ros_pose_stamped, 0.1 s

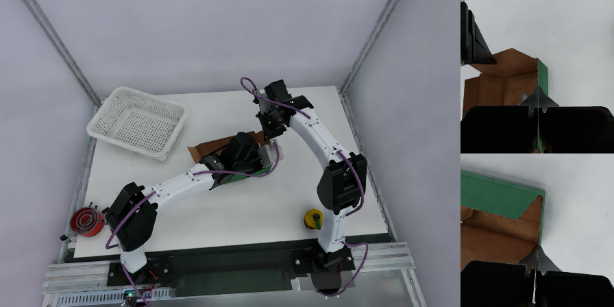R 416 -150 145, 34 25 -91, 40 -91 -11, 3. L 313 -124 155, 34 -78 -53, -94 -23 -26, 3. Camera -85 13 959, 48 -3 -88, -6 -100 0
right_pose: {position: {x: 0.4164, y: -0.1496, z: 0.1450}, orientation: {x: -0.958, y: -0.188, z: -0.194, w: 0.093}}
right_gripper: {position: 0.0028}
left_pose: {position: {x: 0.3128, y: -0.1239, z: 0.1546}, orientation: {x: 0.647, y: -0.590, z: 0.440, w: 0.199}}
left_gripper: {position: 0.0027}

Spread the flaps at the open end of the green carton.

right_pose: {position: {x: 0.4022, y: -0.1481, z: 0.1450}, orientation: {x: -0.965, y: -0.151, z: -0.195, w: 0.089}}
right_gripper: {position: 0.0000}
left_pose: {position: {x: 0.2997, y: -0.1177, z: 0.1593}, orientation: {x: 0.638, y: -0.592, z: 0.446, w: 0.211}}
left_gripper: {position: 0.0000}
